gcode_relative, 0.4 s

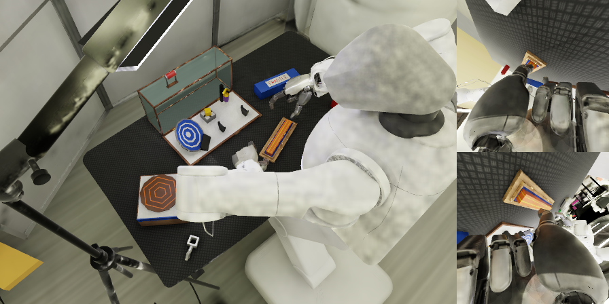R 403 -110 69, -15 54 -83, -96 -29 -2, 74, tips -51 -55 202, -48 -141 202, -18 -77 99, 1 -78 93, 19 -85 82. L 322 98 48, 3 -54 -84, 100 4 1, 38, tips -49 75 198, -48 121 199, -21 74 101, -1 77 95, 18 83 84. Camera -48 557 1043, 40 -33 -86, -64 -76 0

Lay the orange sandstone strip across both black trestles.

T1 G91 G1 X0.0 Y0.0 Z0.0 A0.0 B0.0 C0.0 S75.6
T2 G91 G1 X0.1 Y-50.1 Z-3.0 A-6.6 B3.7 C6.5 S39.7
